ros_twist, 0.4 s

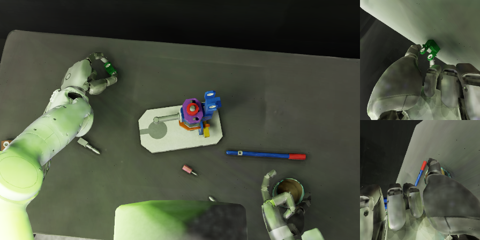R 286 -283 109, 82 -56 -11, -57 -82 -9, 85, tips -63 -40 201, -63 -142 200, -29 -73 101, -9 -77 96, 10 -85 87. L 633 211 35, 41 -57 -71, 80 59 0, 46, tips -49 69 198, -49 126 197, -23 80 98, -2 81 92, 15 86 84. Camera 175 2 1053, 28 0 -96, 0 -100 0

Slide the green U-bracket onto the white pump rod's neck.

right_twist: {linear: {x: -0.083, y: 0.007, z: -0.123}, angular: {x: 0.01, y: 0.37, z: 0.04}}
right_gripper: {position: 0.087}
right_thumb: {thumb_x: 0.000, thumb_y: 0.000, thumb_z: 0.000}
right_index: {index_x: 0.000, index_y: 0.000, index_z: 0.000}
right_middle: {middle_x: 0.000, middle_y: 0.000, middle_z: 0.000}
right_ring: {ring_x: 0.000, ring_y: 0.000, ring_z: 0.000}
right_little: {little_x: 0.000, little_y: 0.000, little_z: 0.000}
left_twist: {linear: {x: 0.000, y: 0.000, z: 0.000}, angular: {x: 0.00, y: 0.00, z: 0.00}}
left_gripper: {position: 0.045}
left_thumb: {thumb_x: 0.000, thumb_y: 0.000, thumb_z: 0.000}
left_index: {index_x: 0.000, index_y: 0.000, index_z: 0.000}
left_middle: {middle_x: 0.000, middle_y: 0.000, middle_z: 0.000}
left_ring: {ring_x: 0.000, ring_y: 0.000, ring_z: 0.000}
left_little: {little_x: 0.000, little_y: 0.000, little_z: 0.000}
